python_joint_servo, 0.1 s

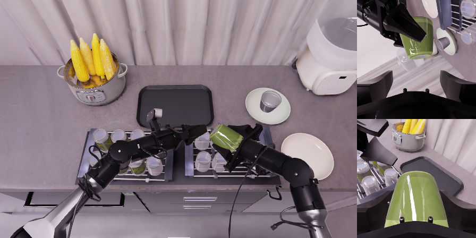R joints 3 66 -60 53 48 109, 307 -145 247, 63 64 -45, 75 -65 12, 71. L joints -35 87 -75 -78 30 19, 311 -55 287, 41 -89 -20, 34 36 -87, 83. Camera 10 -11 859, 51 1 -86, -1 -100 -1
right.servo_j([0.057, 1.147, -1.049, 0.929, 0.837, 1.900])
right.gripper.move(0.071)
left.servo_j([-0.618, 1.520, -1.314, -1.364, 0.522, 0.340])
left.gripper.move(0.083)

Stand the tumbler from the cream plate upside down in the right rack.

right.servo_j([0.072, 1.156, -1.047, 1.086, 0.759, 1.902])
right.gripper.move(0.060)
left.servo_j([-0.624, 1.513, -1.333, -1.342, 0.524, 0.328])
